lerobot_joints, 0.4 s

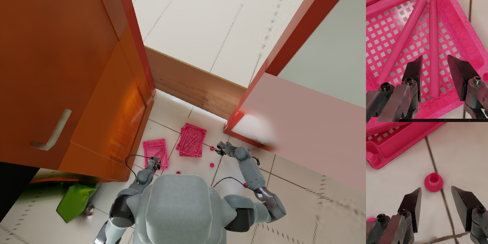R joints -63 46 5 82 5 -22 -42, 399 -258 80, 29 41 -87, 82 -57 1, 37. L joints 95 -66 -17 -105 -16 37 -4, 279 198 64, 49 -13 -86, -27 -96 0, 29. Camera 72 -5 1491, 36 2 -93, 5 -100 0
{"right_j1.pos": -63.2, "right_j2.pos": 46.1, "right_j3.pos": 5.1, "right_j4.pos": 82.4, "right_j5.pos": 4.6, "right_j6.pos": -21.9, "right_j7.pos": -41.5, "right_grip.pos": 37, "left_j1.pos": 94.7, "left_j2.pos": -66.4, "left_j3.pos": -17.2, "left_j4.pos": -104.6, "left_j5.pos": -16.1, "left_j6.pos": 36.9, "left_j7.pos": -3.6, "left_grip.pos": 29}

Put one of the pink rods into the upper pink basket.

{"right_j1.pos": -63.2, "right_j2.pos": 46.1, "right_j3.pos": 5.0, "right_j4.pos": 82.4, "right_j5.pos": 4.5, "right_j6.pos": -22.0, "right_j7.pos": -41.6, "right_grip.pos": 37, "left_j1.pos": 92.4, "left_j2.pos": -67.2, "left_j3.pos": -15.9, "left_j4.pos": -100.8, "left_j5.pos": -15.7, "left_j6.pos": 35.3, "left_j7.pos": -3.5, "left_grip.pos": 29}
